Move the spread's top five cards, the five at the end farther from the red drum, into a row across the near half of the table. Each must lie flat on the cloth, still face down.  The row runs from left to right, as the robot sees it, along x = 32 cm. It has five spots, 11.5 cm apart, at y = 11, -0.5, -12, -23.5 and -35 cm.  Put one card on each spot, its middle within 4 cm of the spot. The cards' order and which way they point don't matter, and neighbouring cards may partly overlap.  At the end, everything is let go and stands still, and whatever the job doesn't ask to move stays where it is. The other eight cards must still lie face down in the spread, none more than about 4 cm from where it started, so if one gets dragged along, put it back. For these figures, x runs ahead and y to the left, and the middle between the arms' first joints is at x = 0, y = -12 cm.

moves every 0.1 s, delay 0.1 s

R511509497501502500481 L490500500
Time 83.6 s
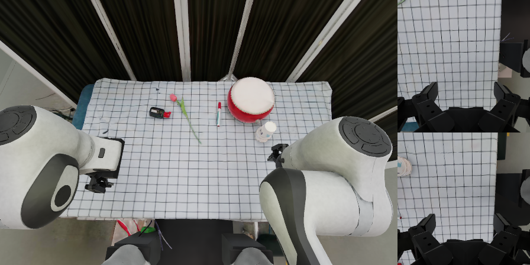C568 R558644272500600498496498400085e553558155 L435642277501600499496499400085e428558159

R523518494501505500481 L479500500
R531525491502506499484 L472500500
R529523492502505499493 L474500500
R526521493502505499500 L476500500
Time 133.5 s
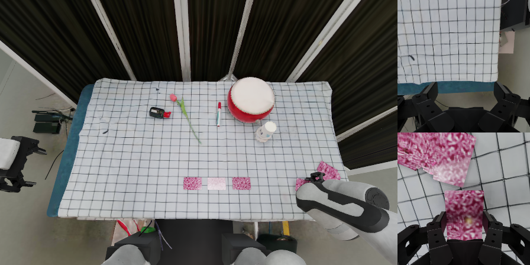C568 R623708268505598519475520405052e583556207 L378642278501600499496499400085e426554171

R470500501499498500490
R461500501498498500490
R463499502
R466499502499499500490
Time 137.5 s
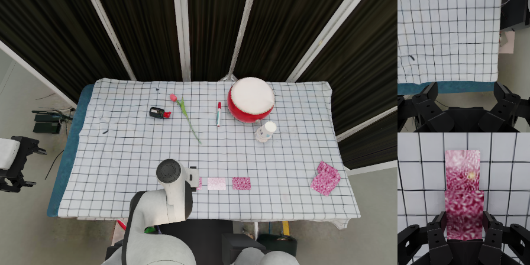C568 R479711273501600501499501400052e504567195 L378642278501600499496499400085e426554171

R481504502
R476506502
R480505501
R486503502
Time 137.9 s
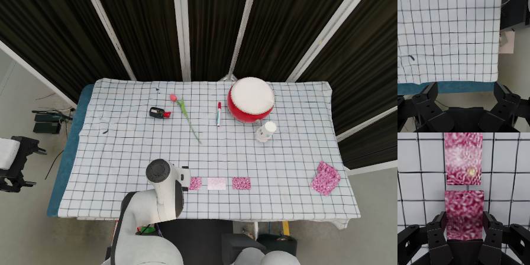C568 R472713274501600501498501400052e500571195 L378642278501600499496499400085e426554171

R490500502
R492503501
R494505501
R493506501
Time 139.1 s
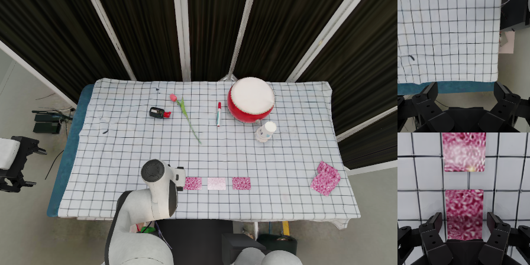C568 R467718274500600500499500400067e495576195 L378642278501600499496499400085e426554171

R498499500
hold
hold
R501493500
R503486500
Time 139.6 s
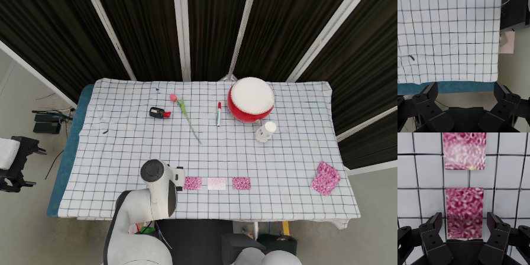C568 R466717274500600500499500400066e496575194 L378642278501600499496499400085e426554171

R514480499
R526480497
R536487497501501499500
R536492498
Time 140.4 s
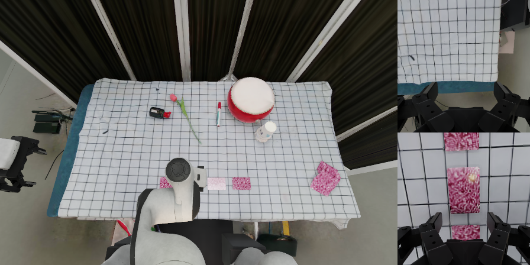C568 R488709274501600501494501400066e508565195 L378642278501600499496499400085e426554171

R535499497502503500500
R535498498501503500500
R535497498501503500500
R534498498502503500500
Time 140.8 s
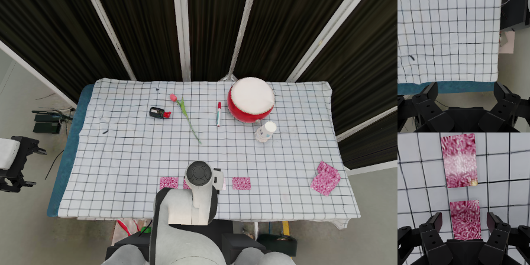C568 R503708273501600503489503401066e513561196 L378642278501600499496499400085e426554171

R535499498502503500500
R535500497501503500500
R534499498501503500500e510495503
R534499499502503500500e509496503
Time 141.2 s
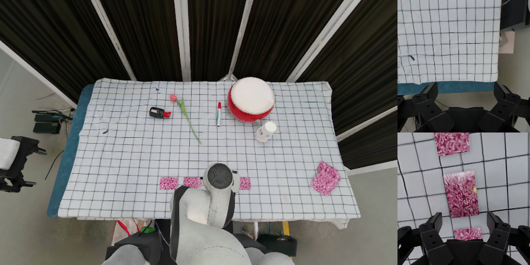C568 R518708273502600505484505401066e519558198 L378642278501600499496499400085e426554171

R534499498502503500500
R535500498502503500500
R535500498501503500500
R535500498501503500500
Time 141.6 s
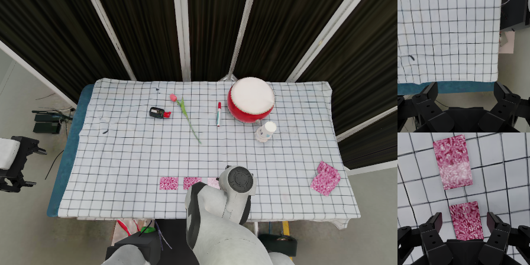C568 R533708272503600507479508403066e523557200 L378642278501600499496499400085e426554171

R534499499501503500500
R534500499502503500500
R536500498502503500500
R535500498502503500500e515497512
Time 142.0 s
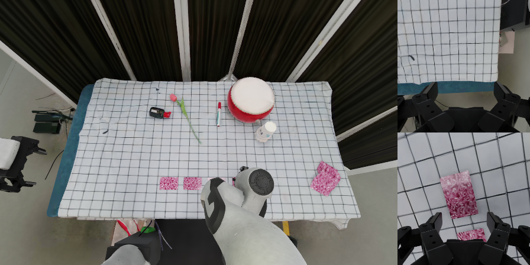C568 R548708272504600509474510404066e529555205 L378642278501600499496499400085e426554171

R535500499501503500500e514498511
R534500499501503500500
R534500499501503500500
R534501498502503500500
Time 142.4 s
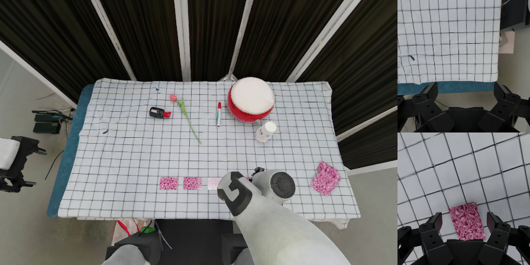C568 R563708271505599510469511406066e536554209 L378642278501600499496499400085e426554171

R535501499502503500500
R535500499502503500500e524499510
R535500499501502500500e519500508
R533500500501502499500
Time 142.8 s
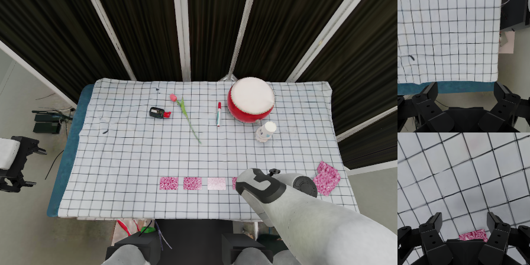C568 R578708270506599512464514408066e547553214 L378642278501600499496499400085e426554171

R534501500501503500500
R535500499502503500500
R534500500502503500500
R533501500501503500500
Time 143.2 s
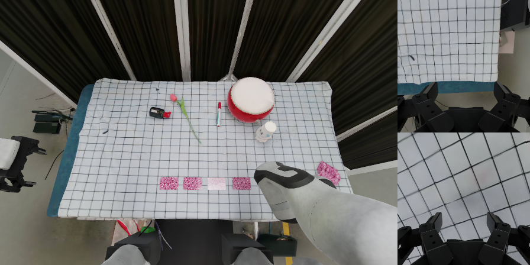C568 R593708270507599514459516410066e553554218 L378642278501600499496499400085e426554171

R533502500501503500500
R535502500501503500500
R535502500502503500500e496509520
R534502500501503499500e492511523
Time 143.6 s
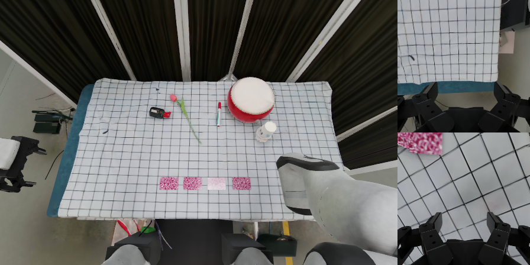C568 R607708269508598515455517413066e553556224 L378642278501600499496499400085e426554171

R534502501501503499500
R534502500501503500500
R536503499502503500500
R536503500502503500500e491519530
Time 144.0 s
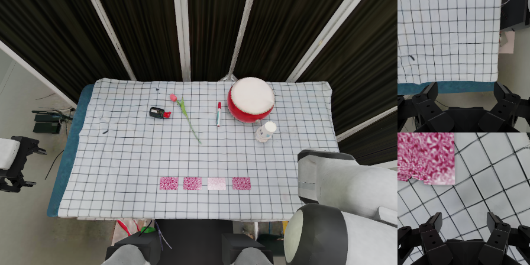C568 R622709269510598516450519415066e552561233 L378642278501600499496499400085e426554171

R532505501e485524535
R528505502
R523505500
R520502499e496517519
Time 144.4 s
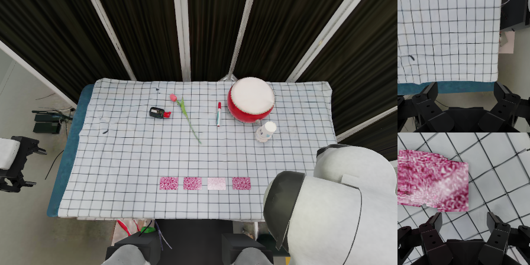C568 R635711268511598517449520416066e549569244 L378642278501600499496499400085e426554171

R516502500e488520520
R510504501
R507503501
R508500499e494512510
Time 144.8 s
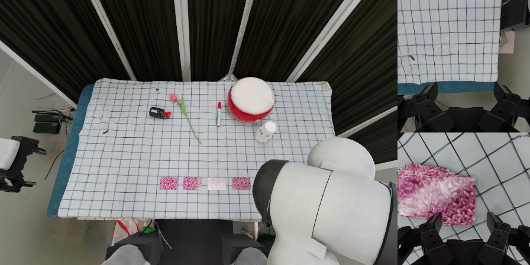C568 R641712268511598517449520416066e548576251 L378642278501600499496499400085e426554171

R509501500e491516513
R507503501
R505503501
R507500500e495512509
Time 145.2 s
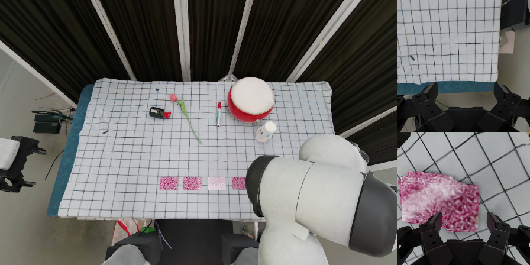C568 R644713268510598517449520416066e546581255 L378642278501600499496499400085e426554171

R505500499e494512508
hold
R498501502
hold
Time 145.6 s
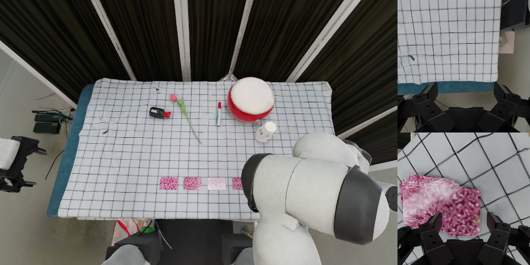C568 R645713268510598517449520416066e545584257 L378642278501600499496499400085e426554171

hold
hold
hold
hold
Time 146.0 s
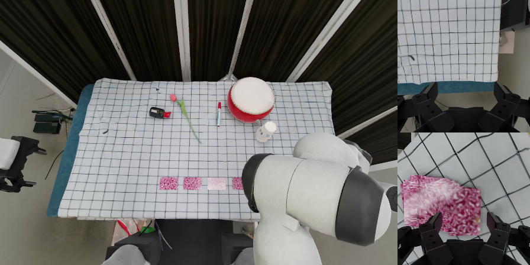C568 R646713268510598517449520416066e545584257 L378642278501600499496499400085e426554171

hold
R503503498
R507505497
R509506497e497519512
R509505499e493523514
R504505500499500500500
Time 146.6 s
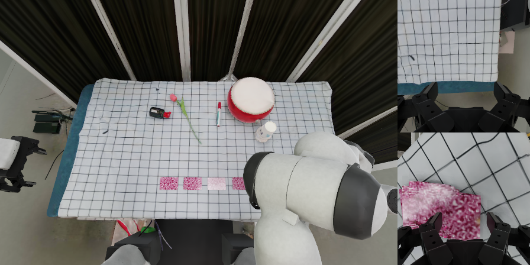C568 R648714267510598518449520417066e546586259 L378642278501600499496499400085e426554171

R503505500
R504504500
R506505499e495520510
R504504500e492520509
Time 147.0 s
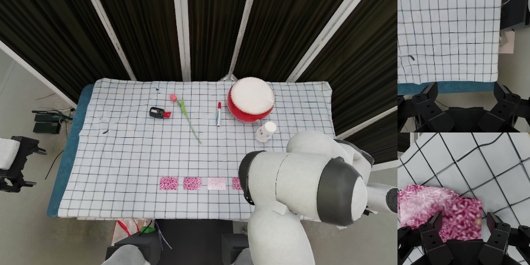C568 R649716266510598517448520417066e545591262 L378642278501600499496499400085e426554171

R501502501
R499499502
hold
hold
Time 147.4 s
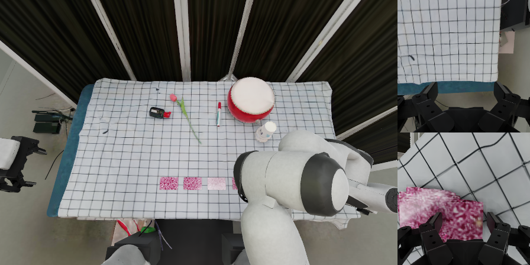C568 R650717267511598517449520417066e543595264 L378642278501600499496499400085e426554171

hold
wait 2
R501500502499500501494
R502500503499500500494
R502500503500500500480e493513505
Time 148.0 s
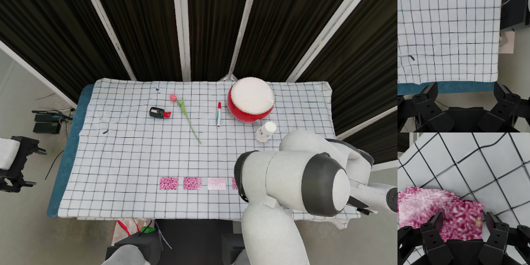C568 R650717267510598516449519416062e543596264 L378642278501600499496499400085e426554171

R501501500500500500484e491516506
R499498499500500500487
R499497499499500500491
R497487500500500500491
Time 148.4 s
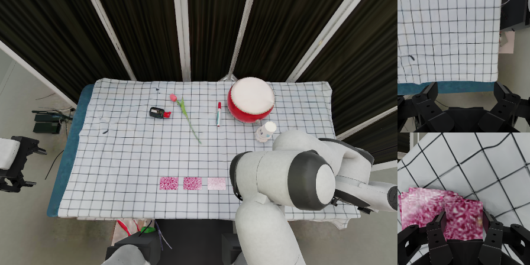C568 R650716267510598516449519416053e540599265 L378642278501600499496499400085e426554171

R496479501500500500491e485497495
R480481500501494500490e474494490
R468490498500489500490
R466497496500489500490
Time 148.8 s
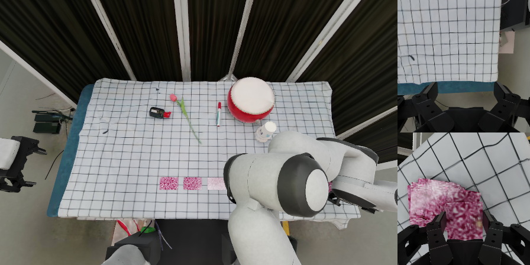C568 R646710268509598517454519413053e535597262 L378642278501600499496499400085e426554171

R482496499500494499490
R489496500501495499490
R487498500500494500490
R482498500500495501490
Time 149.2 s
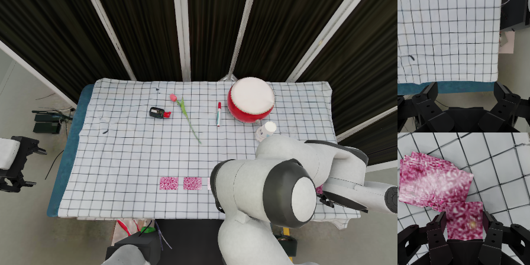C568 R637709267507598517464519409053e527594259 L378642278501600499496499400085e426554171

R485498500500496500490
R490498500500497499490
R493499499501497500490
R493498500501497500490
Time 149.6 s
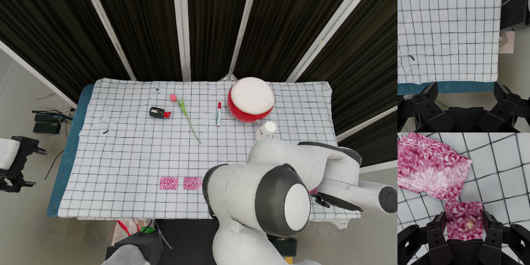C568 R632708267506598517470518406053e523593256 L378642278501600499496499400085e426554171

R493499500
R493499500500498499490
R493499500500497499490
R496499500
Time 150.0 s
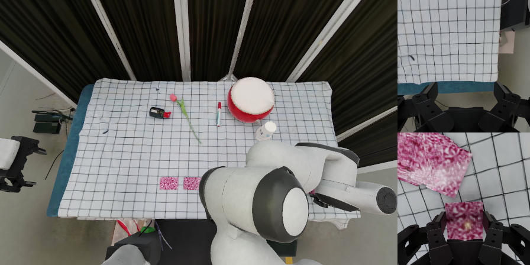C568 R629708267505598518473518405053e521592254 L378642278501600499496499400085e426554171

hold
hold
hold
Re510487496
Re518475492
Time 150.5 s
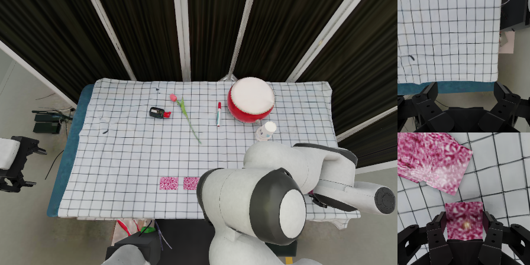C568 R628708267505598518474519405053e521590253 L378642278501600499496499400085e426554171

Re525468489
Re526471489
Re525473488
R500500502e529470485
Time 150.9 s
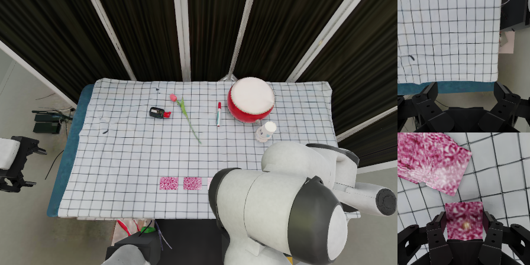C568 R628708267505598518474519405053e528581250 L378642278501600499496499400085e426554171

R501498502e534467482
R502498501e537468480
Re536471479
R499499502e535473478
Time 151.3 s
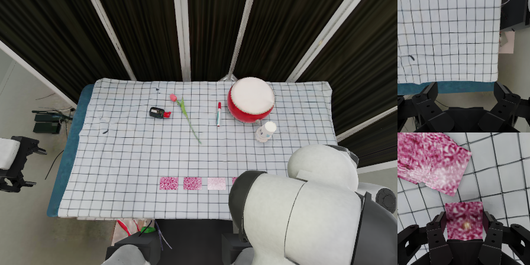C568 R629708267505598518474519405053e538572245 L378642278501600499496499400085e426554171

R500498502e537474476
R501498501e539475475
R502497502e540477473
R501497503e539480473
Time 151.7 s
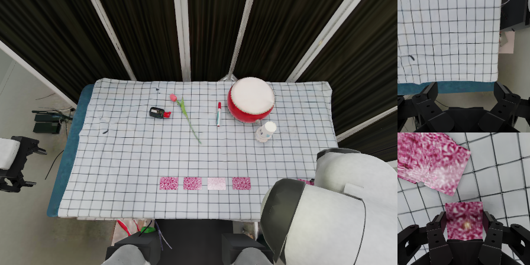C568 R628709267505598517474518405053e548565239 L378642278501600499496499400085e426554171

R500497504e537482472
R502496504
R503495503
R502496504
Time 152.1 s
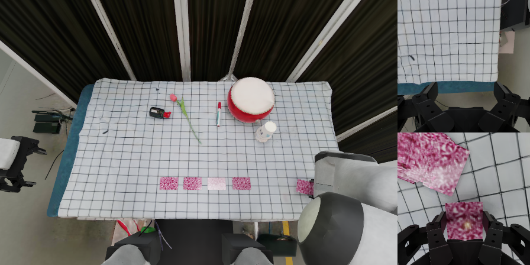C568 R628709266505598517474518405053e558561233 L378642278501600499496499400085e426554171

R500497504
R501497502
R501498500
hold
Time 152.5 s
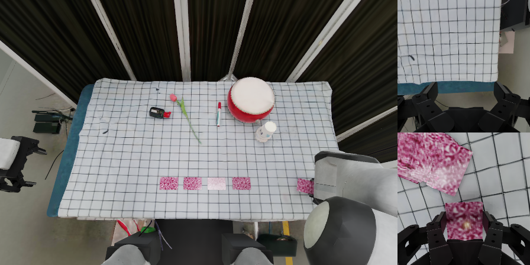C568 R629708267505598518474519405053e559560231 L378642278501600499496499400085e426554171

hold
hold
hold
hold
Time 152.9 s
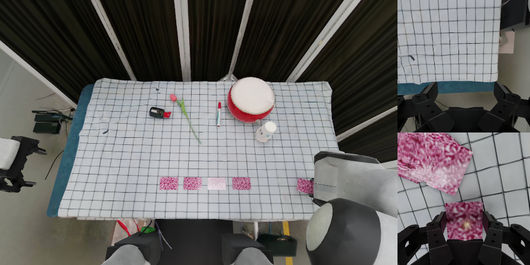C568 R628708267506598518474519405053e559560230 L378642278501600499496499400085e426554171

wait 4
R486500504
R472500509499499501490
R462500511
R464500509498499500490e477498496
R467499507499498499490e479498495
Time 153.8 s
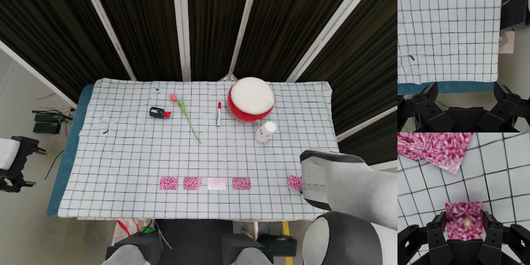C568 R617708271504598517475518405053e556558228 L378642278501600499496499400085e426554171

R466499508499499500490
R466500507498499500490
R466500505
R466500505499499500490
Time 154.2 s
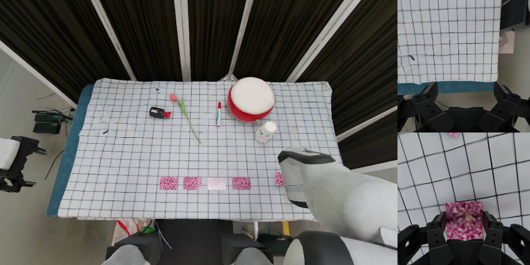C568 R603708275504599515478516404053e550557225 L378642278501600499496499400085e426554171

R465500505
R466500504499499500490
R466499504498498500490
R466500503
